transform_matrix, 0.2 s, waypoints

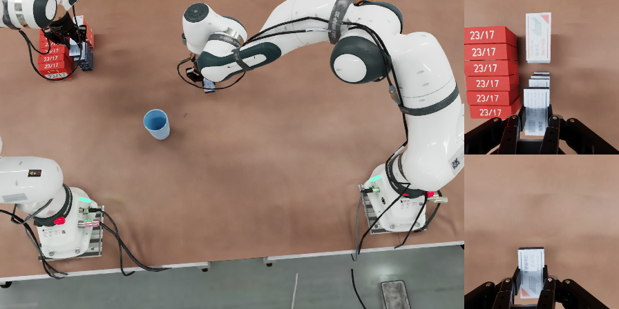R 414 48 50, 1 -2 -100, 10 -100 2, 35. L 552 503 120, 0 4 -100, 5 -100 -4, 35. Camera -277 4 1184, 34 -2 -94, -8 -100 -1
right matrix: 0.995 0.097 0.011 0.414 0.097 -0.995 -0.016 0.048 0.010 0.017 -1.000 0.050; gripper: 0.035
left matrix: 0.999 0.046 0.003 0.552 0.046 -0.998 0.036 0.503 0.005 -0.036 -0.999 0.120; gripper: 0.035

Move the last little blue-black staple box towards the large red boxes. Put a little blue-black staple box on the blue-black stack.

right matrix: 0.999 0.051 0.002 0.423 0.051 -0.999 -0.005 0.076 0.002 0.005 -1.000 0.033; gripper: 0.000
left matrix: 0.999 0.053 -0.001 0.564 0.053 -0.999 0.001 0.499 -0.001 -0.001 -1.000 0.121; gripper: 0.000
